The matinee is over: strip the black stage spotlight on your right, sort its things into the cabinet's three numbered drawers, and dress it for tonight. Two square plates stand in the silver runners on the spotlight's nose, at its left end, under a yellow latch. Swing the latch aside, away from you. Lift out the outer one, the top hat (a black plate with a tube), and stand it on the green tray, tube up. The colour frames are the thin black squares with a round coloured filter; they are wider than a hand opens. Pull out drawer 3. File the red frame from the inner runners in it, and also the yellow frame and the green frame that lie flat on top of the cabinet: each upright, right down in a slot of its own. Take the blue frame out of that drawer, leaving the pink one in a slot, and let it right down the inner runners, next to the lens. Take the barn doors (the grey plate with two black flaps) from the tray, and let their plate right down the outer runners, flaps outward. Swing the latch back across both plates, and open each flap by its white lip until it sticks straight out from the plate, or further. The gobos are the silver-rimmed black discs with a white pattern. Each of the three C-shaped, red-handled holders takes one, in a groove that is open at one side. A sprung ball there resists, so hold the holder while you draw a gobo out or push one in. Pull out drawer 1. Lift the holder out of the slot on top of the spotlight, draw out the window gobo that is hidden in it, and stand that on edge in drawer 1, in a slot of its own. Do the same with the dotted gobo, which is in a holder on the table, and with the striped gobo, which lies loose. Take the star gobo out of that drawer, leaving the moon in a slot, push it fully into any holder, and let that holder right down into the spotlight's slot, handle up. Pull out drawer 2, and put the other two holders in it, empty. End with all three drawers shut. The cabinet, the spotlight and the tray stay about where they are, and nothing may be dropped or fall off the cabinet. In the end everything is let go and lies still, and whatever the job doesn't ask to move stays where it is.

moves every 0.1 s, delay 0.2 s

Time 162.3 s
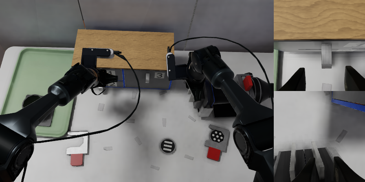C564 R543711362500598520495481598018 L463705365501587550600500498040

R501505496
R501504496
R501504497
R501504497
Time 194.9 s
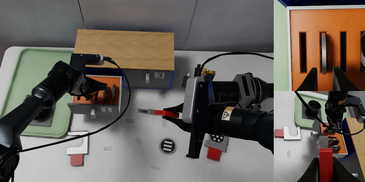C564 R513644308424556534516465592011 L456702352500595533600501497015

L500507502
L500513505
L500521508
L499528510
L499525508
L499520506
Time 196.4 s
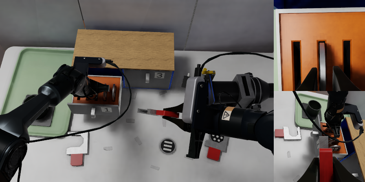C564 R513644308424556534516465592011 L456711355501595532600500496015

L499500501501500500484
hold
hold
hold
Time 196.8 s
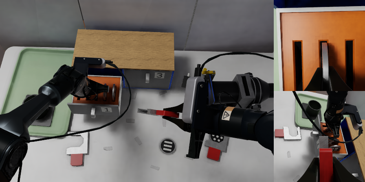C564 R513644308424556534516465592011 L456712355501594533600500496004

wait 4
L500487500
L500473499
L499459499
L500449499
L501456496499499498496
L503466493498498497496
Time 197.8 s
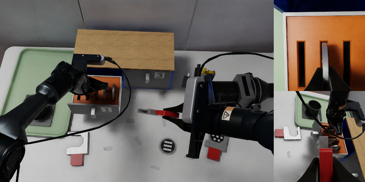C564 R513644308424556534516465592011 L455703356500594534600501497004

L513470482494491487496
L521467472491484479496
L530458463488477470496
L534452458485473465496
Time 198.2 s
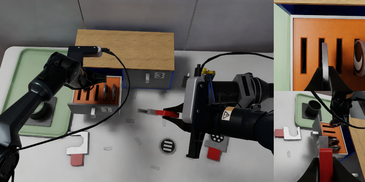C564 R513644308424556534516465592011 L458694352506595530600492505004

L538450455482472463496
L539449455480473462496
L539448454478474463496
L539448453477475463496
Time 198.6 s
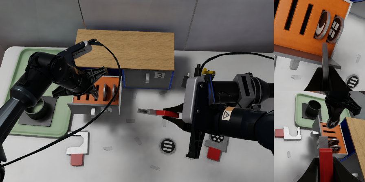C564 R513644308424556534516465592011 L468680340534592520583461540004

L538449452474477463496
L537449453472478463496
L539450454471481464496
L542451455470484465496
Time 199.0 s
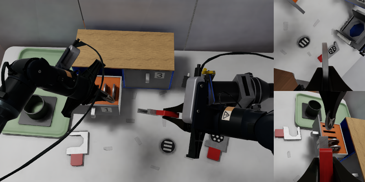C564 R513644308424556534516465592011 L479664327562577514547450573004

L536461463475489472496
L530469472481493479496
L519480482490498487496
L511487488495500493496
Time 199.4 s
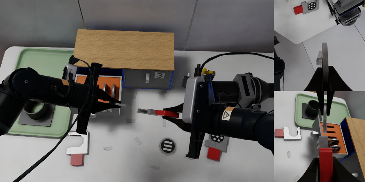C564 R513644308424556534516465592011 L489653316581559508517464592004

L507491491499502496496
L505492492500502497496
L505492492500503497496
L505492492500503497496
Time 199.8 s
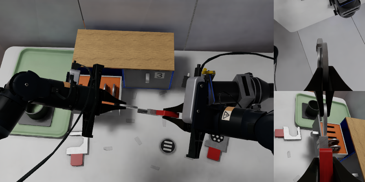C564 R513644308424556534516465592011 L491652316583556508514467593004

L504493492500503498496
L503495494
L501497496
L500498498
